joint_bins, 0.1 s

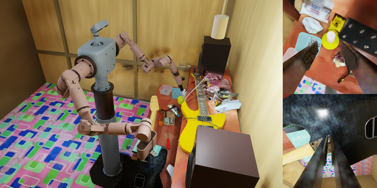R joints -35 56 61 -61 51 105 22, 534 -447 122, 0 11 -99, -27 -96 -11, 6. L joints -131 -86 134 -91 -10 111 -71, 582 346 165, 33 19 -92, 49 -87 0, 52. Camera 781 -1244 1170, -28 78 -56, 94 34 0

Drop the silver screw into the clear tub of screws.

129 128 128 128 128 129 128 0 128 128 128 128 128 128 128 162
